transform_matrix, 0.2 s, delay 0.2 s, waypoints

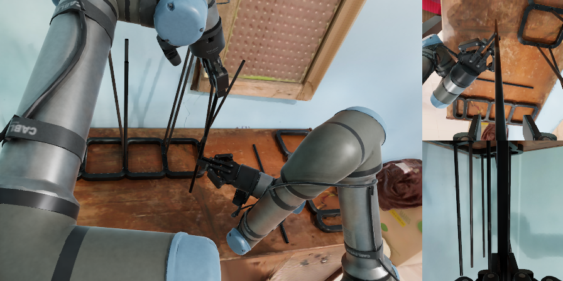R 467 -35 234, 50 87 0, -87 50 0, 11. L 470 -24 507, 8 -41 -91, 99 17 1, 46. Camera -110 198 920, 67 -28 -69, -20 -96 20
right matrix: 0.006 -0.868 0.497 0.467 0.000 0.497 0.868 -0.035 -1.000 -0.005 0.003 0.234; gripper: 0.011
left matrix: -0.151 0.986 0.076 0.470 0.897 0.169 -0.409 -0.024 -0.416 0.006 -0.909 0.507; gripper: 0.046

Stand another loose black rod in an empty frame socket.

right matrix: -0.001 -0.863 0.504 0.467 -0.003 0.504 0.863 -0.035 -1.000 0.000 -0.003 0.233; gripper: 0.000
left matrix: -0.162 0.984 0.076 0.469 0.891 0.178 -0.418 -0.028 -0.425 0.000 -0.905 0.498; gripper: 0.042
